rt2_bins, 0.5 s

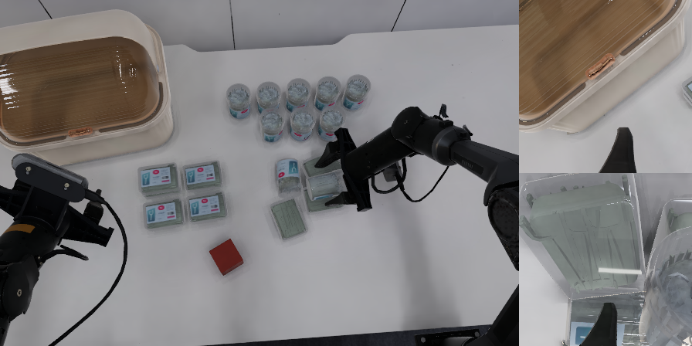R 337 -133 60, -7 54 -84, -99 -11 1, 77. L 300 293 259, 73 -3 -68, -39 -84 -37, 65. Camera 85 28 845, 34 -3 -94, -9 -100 0

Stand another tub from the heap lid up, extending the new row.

0 128 129 124 128 128 128 56 128 128 128 128 128 128 86
